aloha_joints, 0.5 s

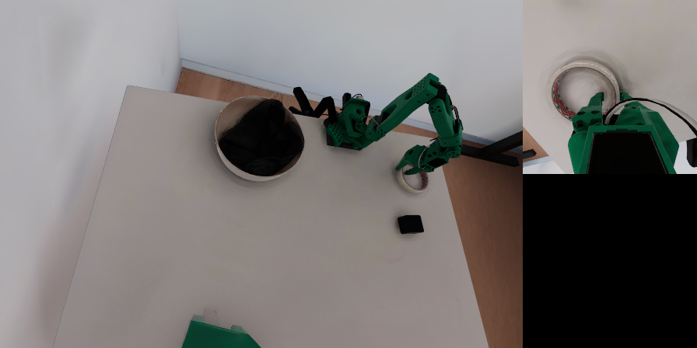R joints -68 0 33 56 2, 70 170 17, 1 1 -100, -39 -92 -2, 21. Camera 354 -361 549, -37 22 -90, -3 97 25
[-1.180, 0.001, 0.569, 0.979, 0.036, 0.18]

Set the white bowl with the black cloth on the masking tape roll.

[-1.089, -0.209, 0.520, 1.206, 0.031, 0.19]
